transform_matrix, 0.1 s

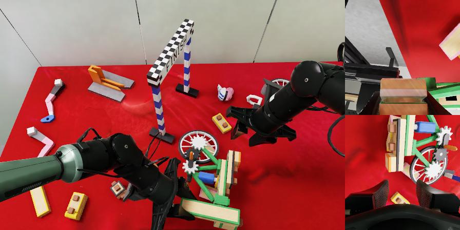R 272 -159 159, 0 35 -94, 22 91 34, 42. L 116 -21 133, -29 -67 -69, 96 -22 -19, 31. Camera 13 -3 693, 52 3 -85, -1 -100 -4
right matrix: -0.975 0.222 -0.003 0.272 0.207 0.914 0.349 -0.159 0.081 0.340 -0.937 0.159; gripper: 0.042
left matrix: 0.029 0.957 -0.289 0.116 0.711 -0.223 -0.666 -0.021 -0.702 -0.186 -0.687 0.133; gripper: 0.031

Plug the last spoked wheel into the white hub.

right matrix: -0.817 0.575 0.042 0.318 0.530 0.720 0.447 -0.170 0.227 0.387 -0.894 0.149
left matrix: 0.039 0.954 -0.297 0.115 0.704 -0.237 -0.670 -0.019 -0.709 -0.183 -0.681 0.135; gripper: 0.000
